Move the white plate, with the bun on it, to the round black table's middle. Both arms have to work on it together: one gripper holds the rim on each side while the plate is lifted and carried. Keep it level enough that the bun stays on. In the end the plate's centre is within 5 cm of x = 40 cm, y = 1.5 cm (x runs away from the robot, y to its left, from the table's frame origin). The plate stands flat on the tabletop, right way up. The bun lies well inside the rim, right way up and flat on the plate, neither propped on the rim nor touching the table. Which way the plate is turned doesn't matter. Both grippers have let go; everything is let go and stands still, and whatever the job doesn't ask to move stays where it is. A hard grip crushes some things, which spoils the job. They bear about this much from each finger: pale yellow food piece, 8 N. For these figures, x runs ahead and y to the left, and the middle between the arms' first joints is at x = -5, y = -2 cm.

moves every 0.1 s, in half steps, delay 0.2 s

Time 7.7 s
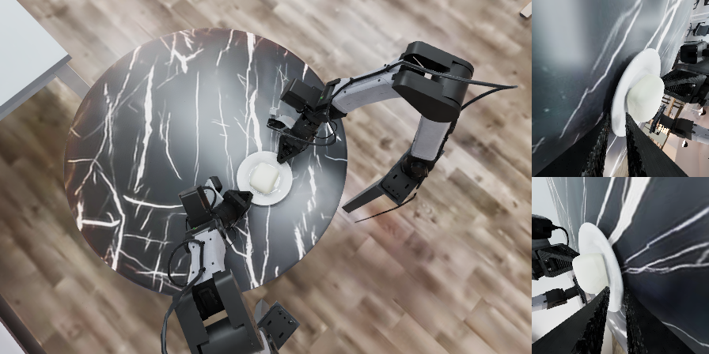C576 R512724316450566444546575548022 L490724292551567554545426549022

R504504500 L501504497
R504504500 L501502497
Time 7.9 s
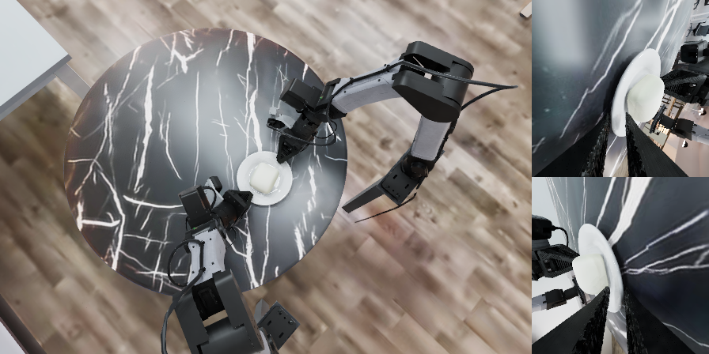C576 R511724316450567444546575549022 L490724292551567554545426549022

R504504500
R504504500 L501502497
R504504500
R504504500
R504504498
R501506497500500500495 L502506499500500500495
R500510496500500500495 L503508501500500500495
R502510495499500498492 L504510503500500500492
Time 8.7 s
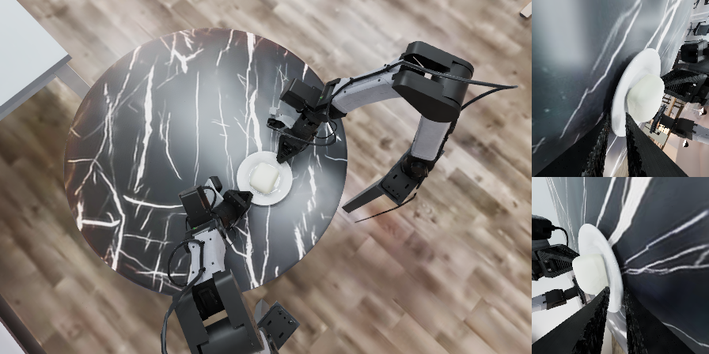C576 R511724317450567445546574549021 L490724292551567554545426549021

R501510493497500499493 L505510502501500497493
R501506493496500500494 L505506502501500497494
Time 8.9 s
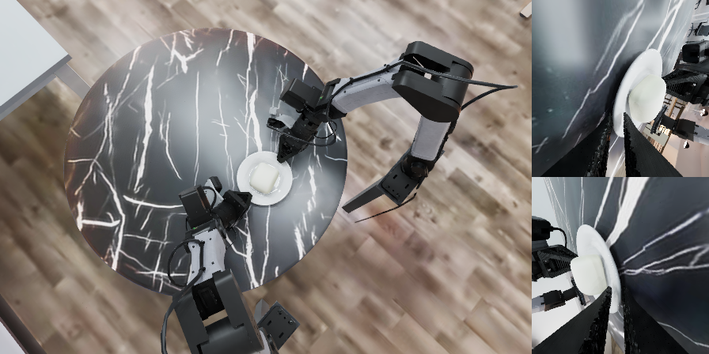C576 R512725317451568445546574549016 L489724292550568554546426550016

R501504493496498500495 L506502499501500497495
R501490493497498499495 L506490499499500498495
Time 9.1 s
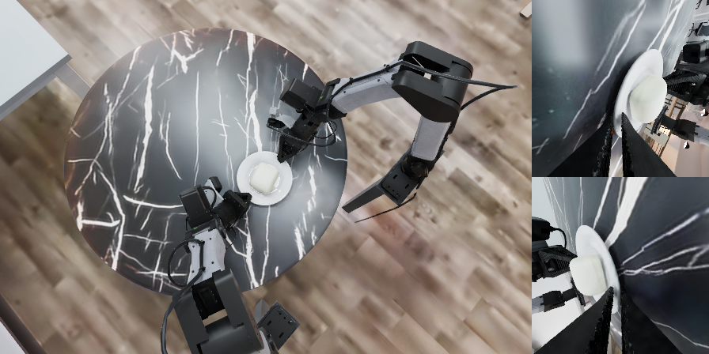C576 R511725317450568446546574549012 L489724292550568554546426550012

R501476493497498499495 L506474499499500498495
R501464493498498501495 L504462500501500497495
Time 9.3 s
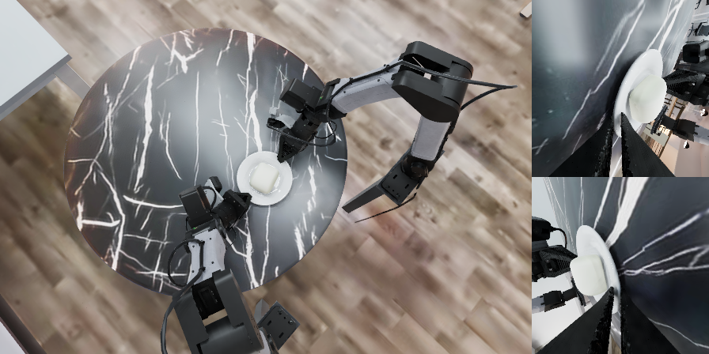C576 R511725317450568445546574549011 L489724292550568554546426550011

R499452494498498501506 L505450502502500499506
R500450496 L504448503
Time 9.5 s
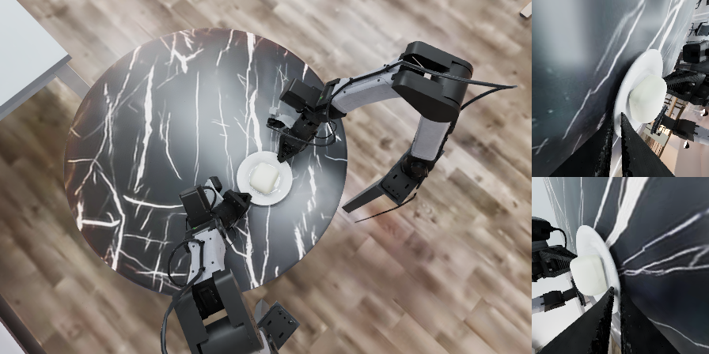C576 R511725317451568445547574549011 L489724292550568554546427550011

R498448496 L503446505
R496452497499500507500 L500450509509500500500
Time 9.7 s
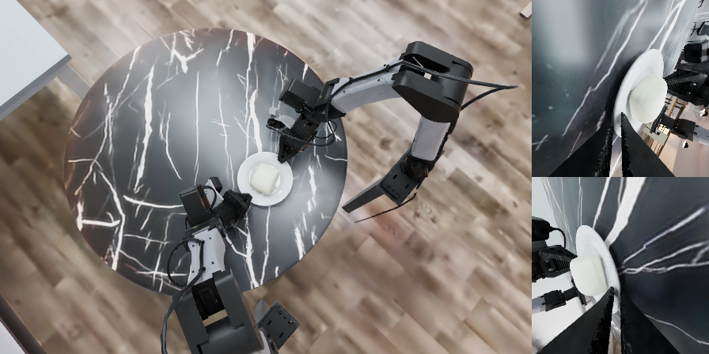C576 R512724316452568445548573549011 L490724291551569552545427552011

R495456498497500508500 L499454512511500499500
R493458499498500510500 L499456512511500499500
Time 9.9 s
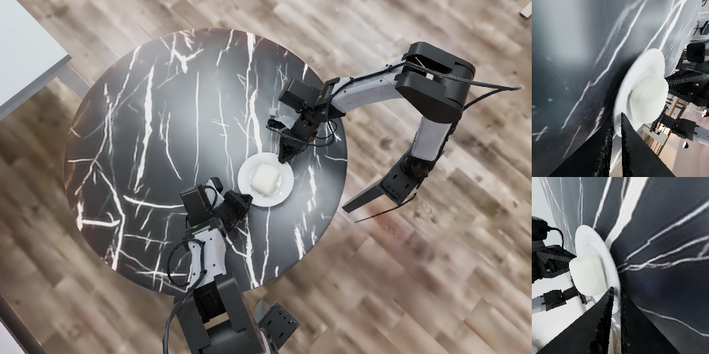C576 R512723316453569445549572549011 L490723290551570551546428553012

R493460499498498510500 L499456512511500499500
R493460499498498510500 L502456512511500499500
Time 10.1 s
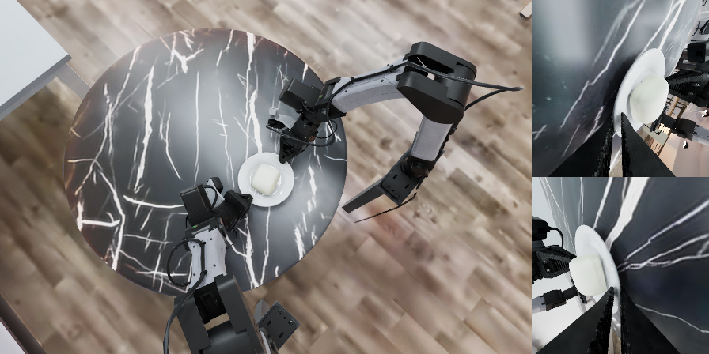C576 R512723316453569445549572549011 L490723290551570551546428553012

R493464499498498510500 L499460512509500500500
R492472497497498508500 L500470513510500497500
